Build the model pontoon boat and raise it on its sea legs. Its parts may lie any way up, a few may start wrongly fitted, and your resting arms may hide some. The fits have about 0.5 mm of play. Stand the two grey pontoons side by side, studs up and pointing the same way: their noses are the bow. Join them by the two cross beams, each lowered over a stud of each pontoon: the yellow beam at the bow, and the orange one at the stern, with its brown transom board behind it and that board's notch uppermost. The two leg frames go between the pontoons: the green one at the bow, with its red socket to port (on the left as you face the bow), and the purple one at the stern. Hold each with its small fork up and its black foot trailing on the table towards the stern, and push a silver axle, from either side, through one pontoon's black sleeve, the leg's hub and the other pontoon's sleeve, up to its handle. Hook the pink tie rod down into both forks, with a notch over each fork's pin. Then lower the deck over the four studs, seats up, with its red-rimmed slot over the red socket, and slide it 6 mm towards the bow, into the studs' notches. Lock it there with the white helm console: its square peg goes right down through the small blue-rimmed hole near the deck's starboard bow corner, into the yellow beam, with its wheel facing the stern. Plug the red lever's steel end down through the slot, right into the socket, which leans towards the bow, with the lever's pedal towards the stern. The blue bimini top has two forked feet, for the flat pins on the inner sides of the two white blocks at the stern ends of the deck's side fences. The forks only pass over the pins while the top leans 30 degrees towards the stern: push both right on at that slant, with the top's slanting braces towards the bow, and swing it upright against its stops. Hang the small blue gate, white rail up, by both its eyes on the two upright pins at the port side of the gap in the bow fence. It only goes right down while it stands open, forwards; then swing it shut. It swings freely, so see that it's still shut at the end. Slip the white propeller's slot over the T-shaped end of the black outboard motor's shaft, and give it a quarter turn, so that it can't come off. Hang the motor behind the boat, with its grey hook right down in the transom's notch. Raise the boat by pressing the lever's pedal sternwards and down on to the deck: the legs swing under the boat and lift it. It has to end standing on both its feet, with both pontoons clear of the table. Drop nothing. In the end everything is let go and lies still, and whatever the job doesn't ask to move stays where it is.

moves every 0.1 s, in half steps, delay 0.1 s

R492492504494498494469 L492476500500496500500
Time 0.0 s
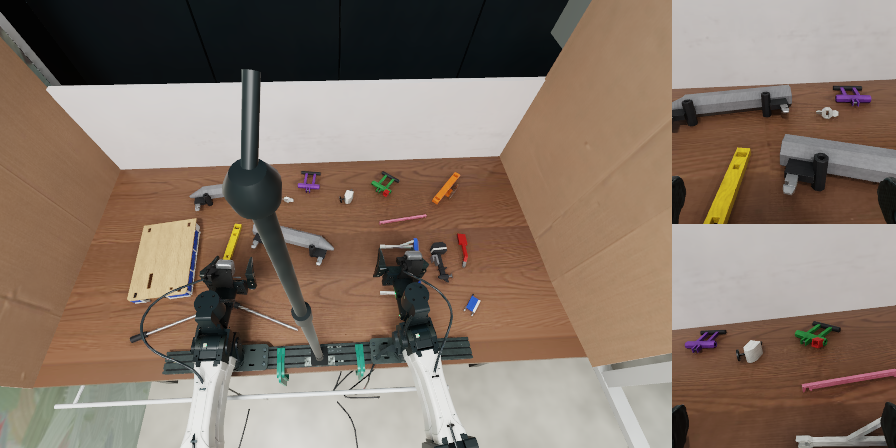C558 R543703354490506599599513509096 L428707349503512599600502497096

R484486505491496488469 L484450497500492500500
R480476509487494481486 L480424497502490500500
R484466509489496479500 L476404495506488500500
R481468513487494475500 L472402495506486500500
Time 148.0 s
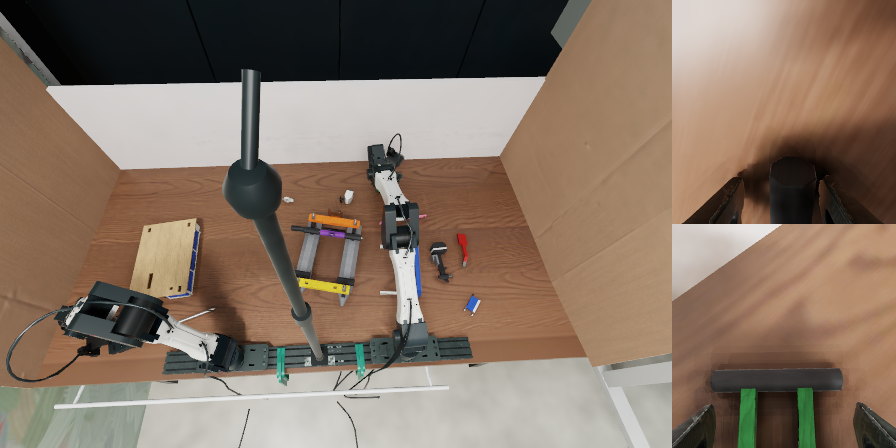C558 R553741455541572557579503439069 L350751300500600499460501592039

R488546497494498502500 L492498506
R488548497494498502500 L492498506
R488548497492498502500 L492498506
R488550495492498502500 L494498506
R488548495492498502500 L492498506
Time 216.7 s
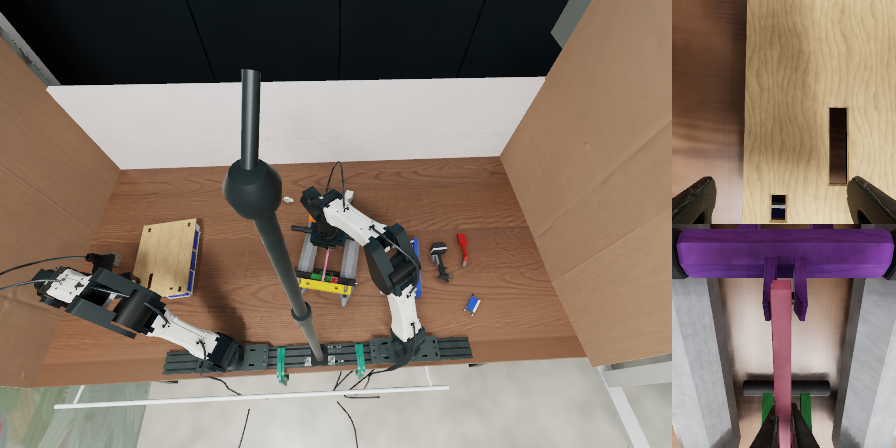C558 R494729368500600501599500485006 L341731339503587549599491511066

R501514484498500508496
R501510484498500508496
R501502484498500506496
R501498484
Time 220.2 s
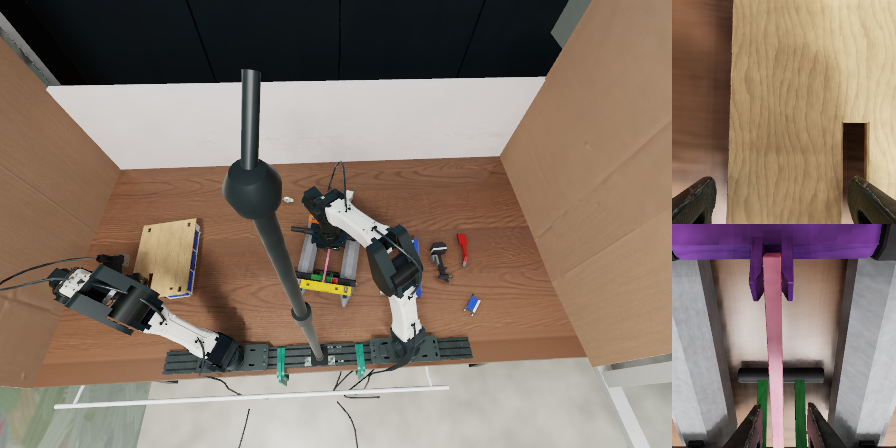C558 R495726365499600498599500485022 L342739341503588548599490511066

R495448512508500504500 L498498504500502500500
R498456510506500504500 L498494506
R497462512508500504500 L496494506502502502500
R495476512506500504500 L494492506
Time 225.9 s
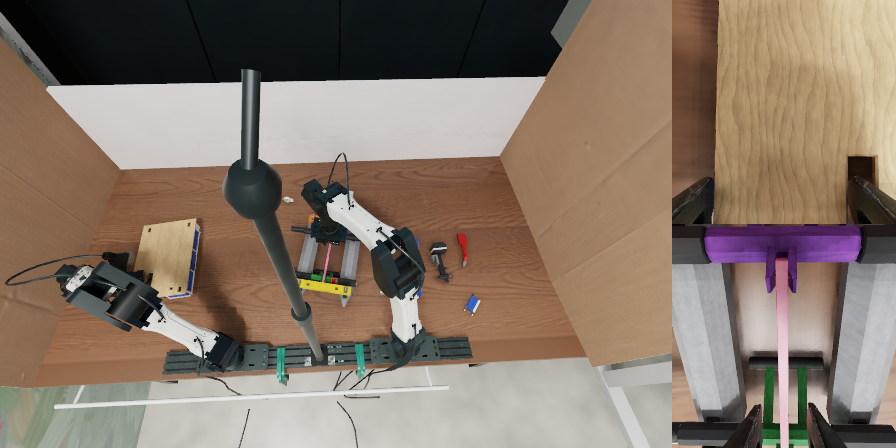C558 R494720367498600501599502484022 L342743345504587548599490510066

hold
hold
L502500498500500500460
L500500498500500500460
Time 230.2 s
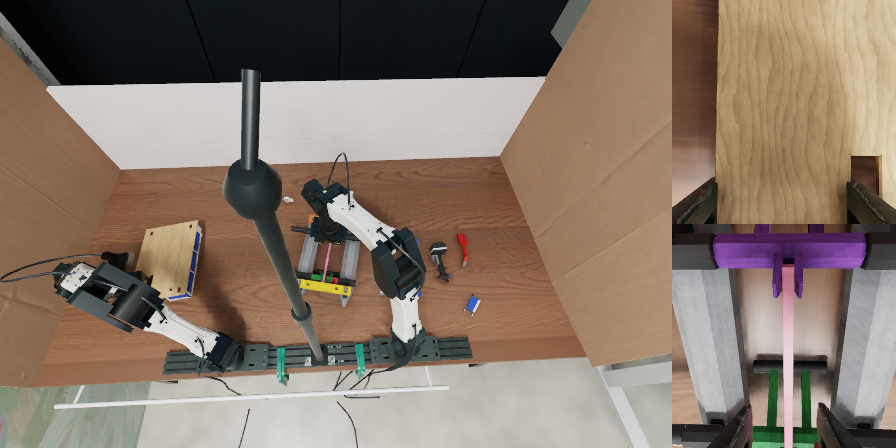C558 R494719367496600504599505486036 L346738341509591541598485512058

R511470473513476513500 L486394537515496515490
R511478477513476513500 L501398554520496509490
R513484475512476511500 L515400561522496505490
R513482475514476511500 L524416577526494505490
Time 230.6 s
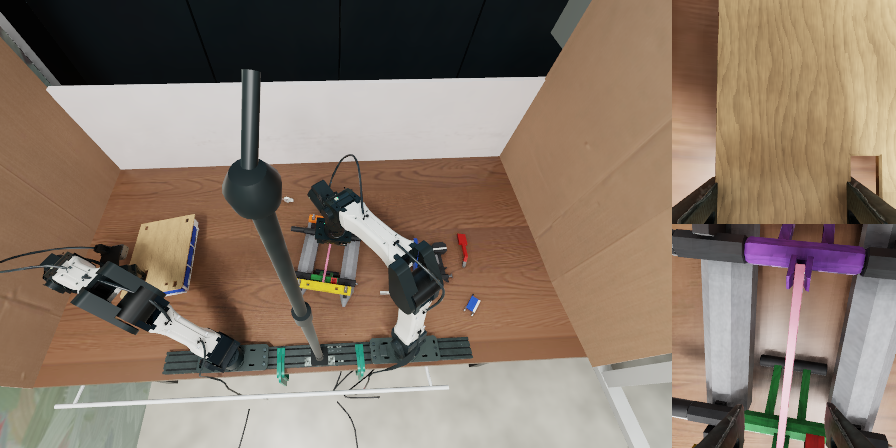C558 R495713365487598515599514496040 L347728343507591540598487513058

R509482474514474511500 L534434588530490501490
R509484472514474511500 L547452596530490497490
R507492476508478508500 L550468575524490491490
R507488478510478508500 L553474571523490487490
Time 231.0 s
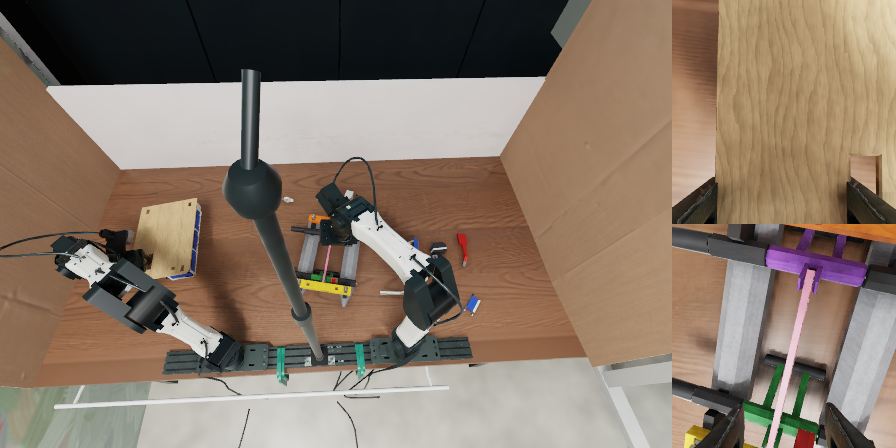C558 R497707364479595524598520508040 L352723353503588547598489514058

R505484482514478509500 L552470575525488487490
R505480480515476511500 L556466579527488487490
R507480478515476511500 L568458579529490485490
R507484476514474511500 L572454578531492483490
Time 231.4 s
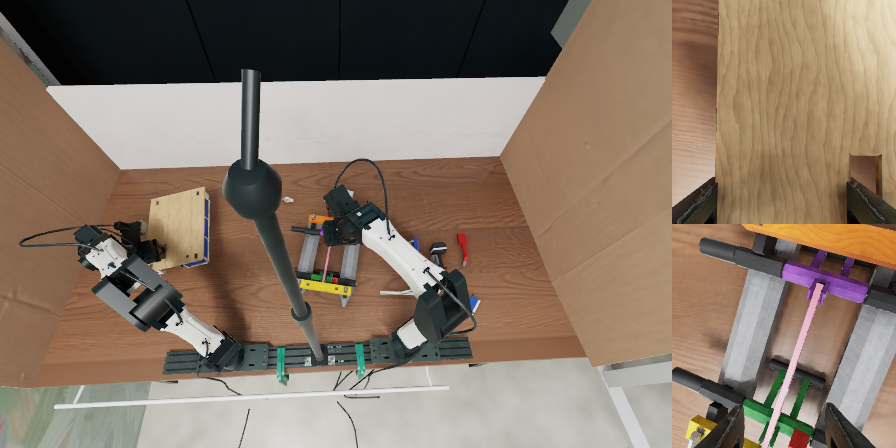C558 R498702363471590532595524518040 L359724363503586551597485518058

R505488472514472509500 L576450576531492483490
R503496476508476506500 L561452561527494485490
R501496476508476506500 L565450555525494481490
R501494476510476508500 L569448555527494481490
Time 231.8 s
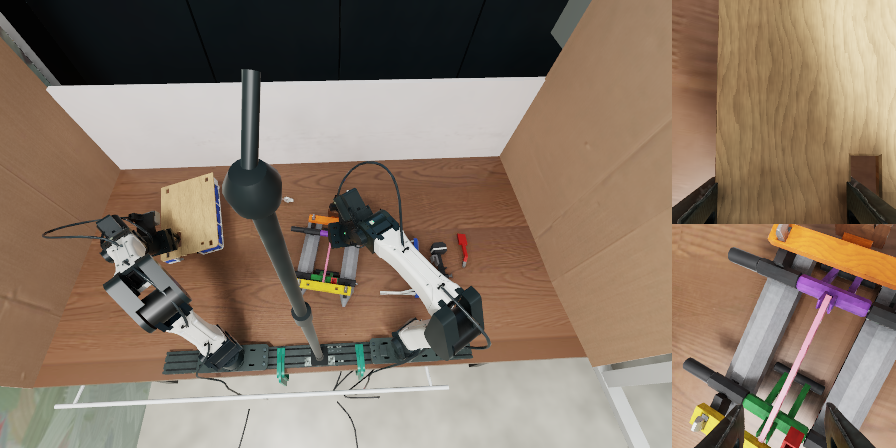C558 R499697362463585538592527529040 L368723372505581558596480520058

R503490474514474511500 L581446562531496479490
R501494476510478508500 L568448551527498481490
R499494476510476508500 L572448544525500479490
R499496476510474508500 L576448544525500477490
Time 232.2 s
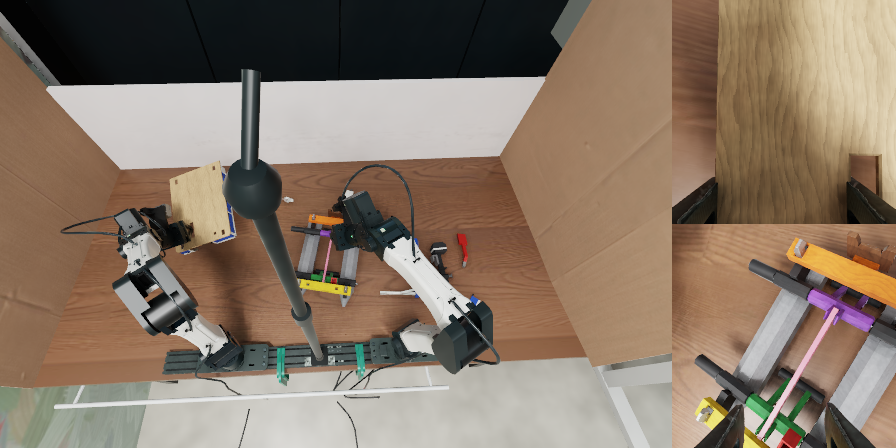C558 R500693360456579542588528539040 L378720379508576565594472520058

R501492474512472511500 L590444548527502475490
R497496476510476508500 L574446540525502479490
R495496474510474508500 L577446532523502477490
R497496474510474508500 L581446530523502475490
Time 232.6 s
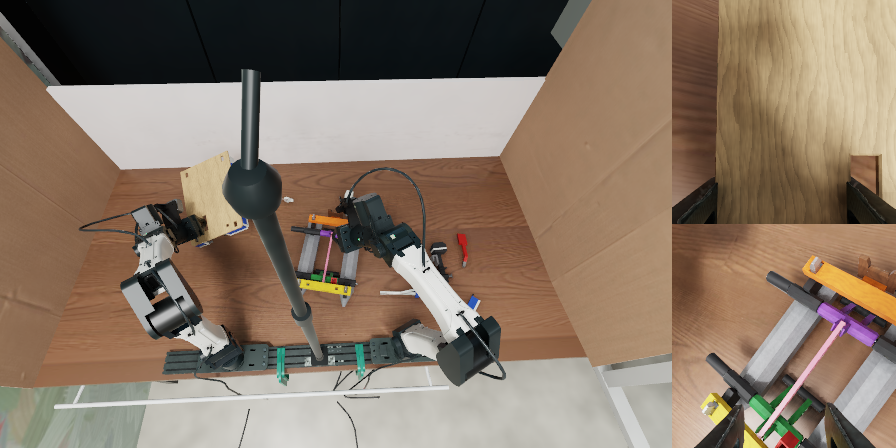C558 R501689358448573545582529549040 L389718384514570570591464519058

R499492474514472511500 L595442533525504473490
R495496476510474508500 L577446528523506475490
R493496476510474508500 L577446520521506473490
R495496476510472510500 L581446518521506473490
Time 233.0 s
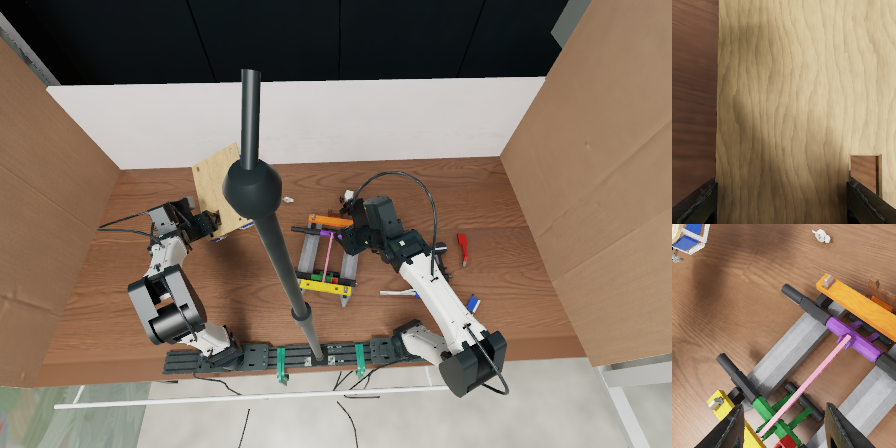C558 R503685357441566546576528558040 L400716387520563575587454515058

R497492474513472513500 L597442517522508469490
R493496474510474510500 L579444514519508475490
R491496472510472510500 L578446506517508473490
R493494474512472511500 L582446502517510471490
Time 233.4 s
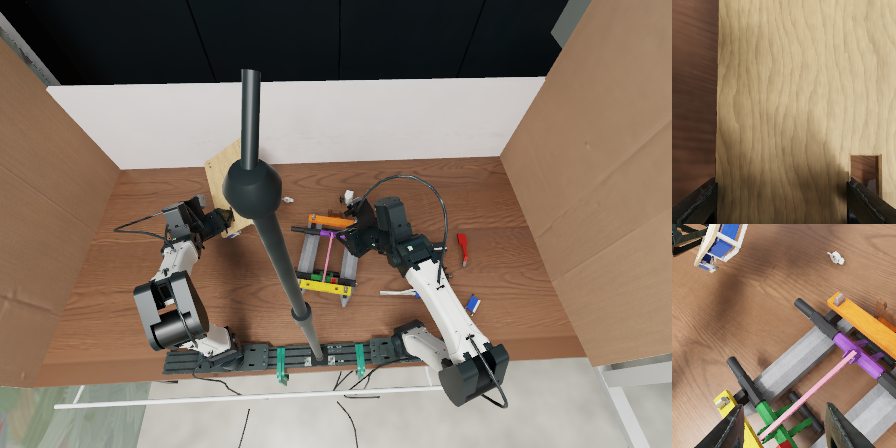C558 R504681355434559546570526567040 L412713389528556578582444511058

R495490474515470513500 L596444501518512469490
R491494474512474511500 L578446502515512473490
R491496474510472510500 L576446496513512473490
R493494474512472511500 L581446490513512471490
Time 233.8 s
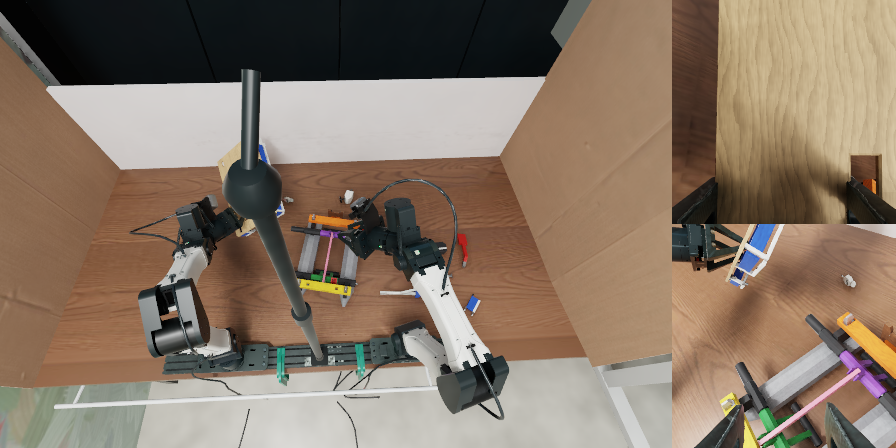C558 R505677354427551545563523574040 L424710389537548579575434505058

R495488474515470513500 L595442485514516467490
R491494474512472511500 L577446488513514473490
R491492472512472511500 L573448482511514473490
R491492472513470513500 L575450476509514470490
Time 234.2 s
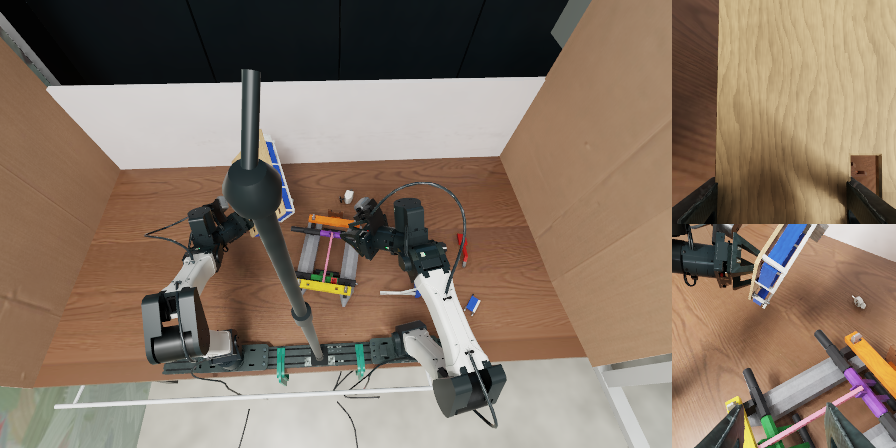C558 R506674352421544543555520581040 L436707386547540579565424500058

R495486472515468515500 L588446470510518466490
R491494474511472513500 L567450477509516474490
R491492472511472513500 L565452473507516472490
R493488472513470513500 L570452465507516472490
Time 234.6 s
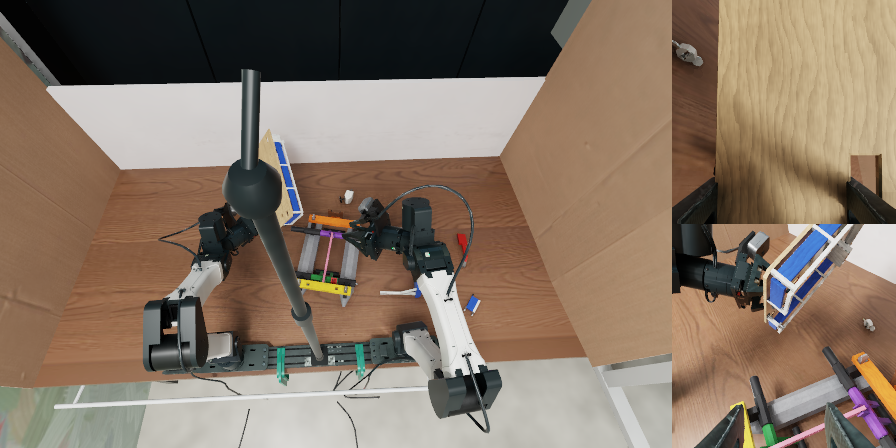C558 R506670350414535538545514588040 L448704382557532576553416495058

R497484470517470515500 L582448456508520468490
R495478470519466517500 L583446450506524466490
R496476468519466519500 L577448446502524466490
R496474468519466519500 L571454445500522468490
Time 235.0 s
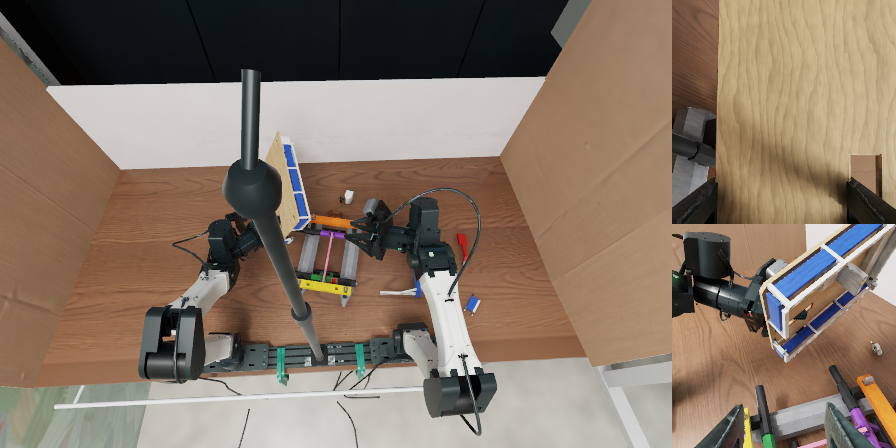C558 R508666348410528533537508593040 L458701376567523570541409490058

R481476471519466517500 L569454441500524468490
R467476476519468517500 L567452437500524468490
R461482478515470515500 L561456439499524470490
R469506476498476510500 L557456435497526470490
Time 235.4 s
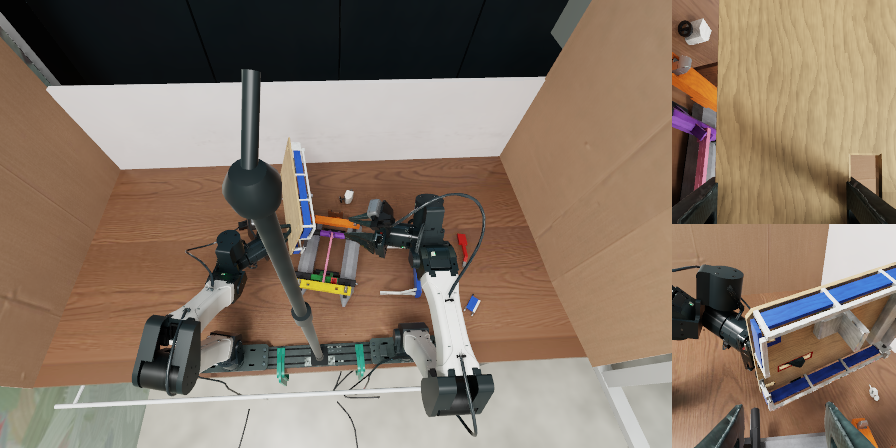C558 R506659347405516526525493596040 L469698366578514562525404489058

R481520481486484507500 L553458430495526470490
R489522487486488505500 L547460434495526472490
R490522490486490503500 L545460430493526472490
R490520490488490503500 L541462430493526474490
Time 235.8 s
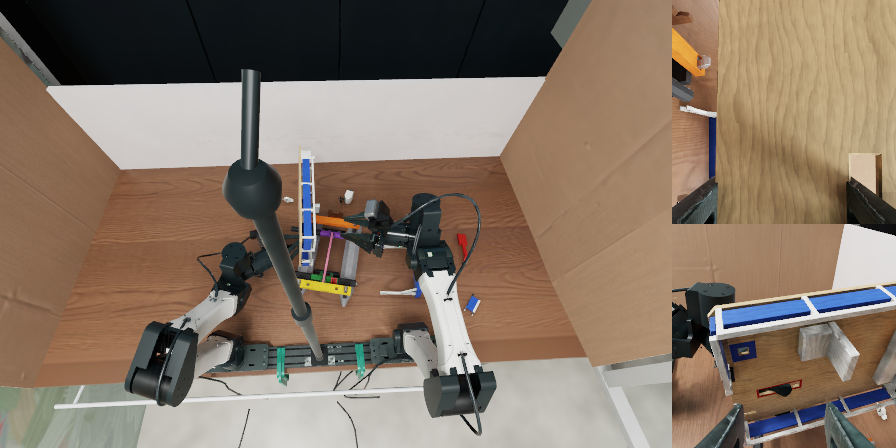C558 R504658346403513522521492597040 L477695356586504551510401491058

R490520490488490501500 L535464432493526476490
R490520490488490501500 L524468455499518482490
R490520490490490502500 L520470463499514484490
R491516488494490502500 L518472465501512486490
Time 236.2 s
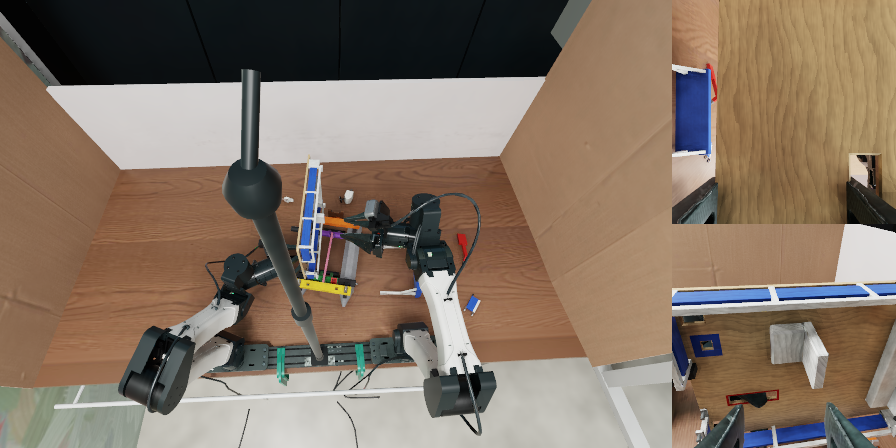C558 R504659345403513522521494598040 L483693346591498541499400497058

R490516490492490502500 L516470465503512486490
R490516490492490502500 L513468471505510488490
R490516490492490502500 L511470475504508490490
R491516488494490502500 L511472477506508490490
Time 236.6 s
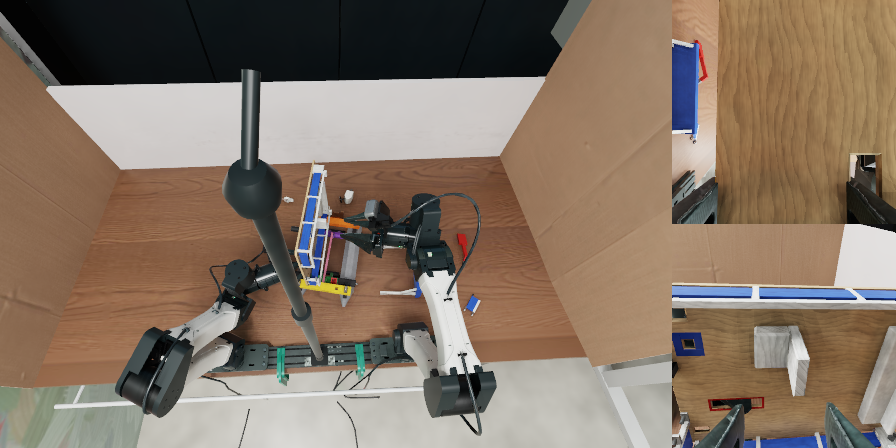C558 R504659345403513522521494598040 L485692341593495536494400501058

R491516488494490502500 L511472479508506490490
R490516490492490502500 L511472481506506490490
R490518490492490502500 L509474482506506490490
R490516490492490502500 L505472488508504490490
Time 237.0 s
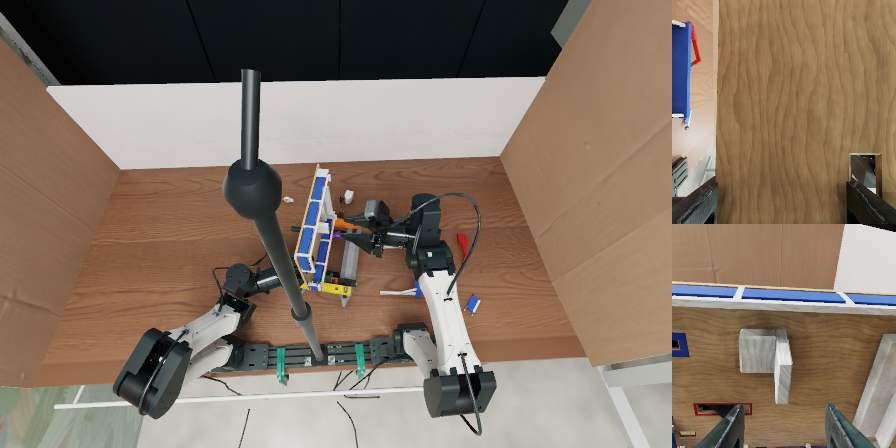C558 R504659345403513522521494598040 L486692338595492532491400503058

R490516490492490502500 L504474494508502494490
R490516490492490502500 L504480496506500496490
R490516490494490502500 L504480498508500496490
R491516488494490502500 L502476498512500495490
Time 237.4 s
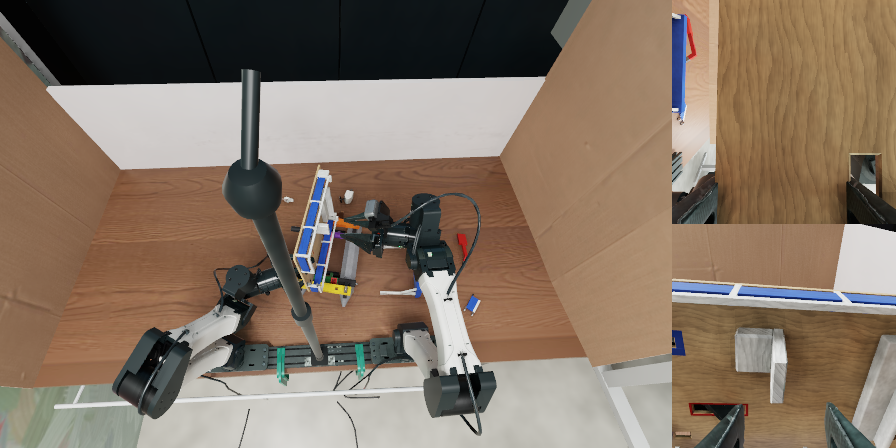C558 R504659345403513522521494598040 L487691337595492531490401505058

R492514490494492502500 L502476498512500495490
R492514492494492502500 L502478500510500496490
R494516494494494502500 L502482500508498498490
R494516494494494502500 L502482500508498496490
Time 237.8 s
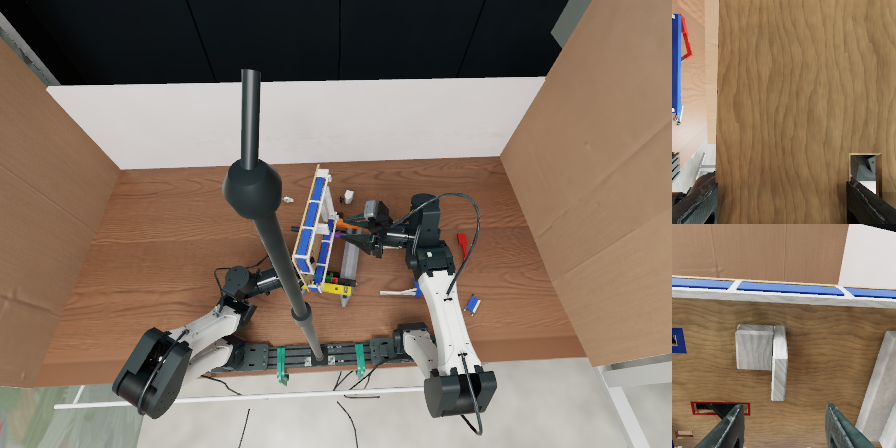C558 R504659345403513520520494598040 L487691337595491530489401504058

R494516494494494502500 L502476500510498496490
R494514494494494502500 L502474498512500495490
R494514494494494502500 L502474500512500497490
R494516494494494502500 L502476500512500497490
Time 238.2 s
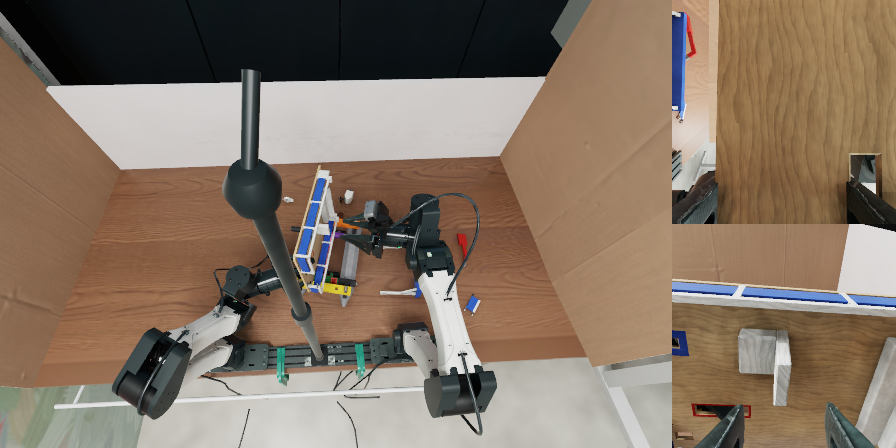C558 R504659345403513520520494598040 L487691337595491530489401505058

R494516496494494502500 L502476500512498497490
R494516496492494502500 L502476502512498497490
R494514496492494502500 L502476500512498497490
R494514494492494502500 L502476500512500497490
R494514494494494502500 L502476500512500497490
R494514494494494502500 L502476500512500497490
R494514494492494502500 L502476502512498497490
R494514494492494502500 L500476502512498497490
R494514494494494502500 L500478502510498496490
R494514494494494502500 L502478500510500496490
R494514494492494502500 L502478500510498496490
R494514494492494502500 L502478500510498496490
R494514494492494502500 L502478500510500496490
R494514494494494502500 L500478502510498496490
R494514494492494502500 L500478500510498496490
